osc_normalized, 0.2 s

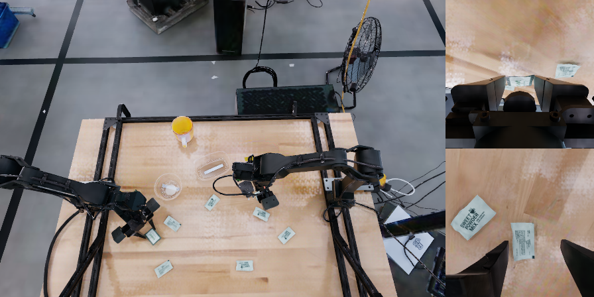R 32 -156 57, -2 3 -100, 94 34 -1, 51. L -111 249 36, -49 -44 -75, 68 -73 -2, 37. Camera -211 -28 996, 40 0 -91, -2 -100 -1

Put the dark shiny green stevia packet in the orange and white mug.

[-0.019, -0.072, 0.002, -0.046, -0.019, -0.004, -0.30, 0.000, 0.000, 0.000, 0.000, 0.000, 0.000, 0.23]
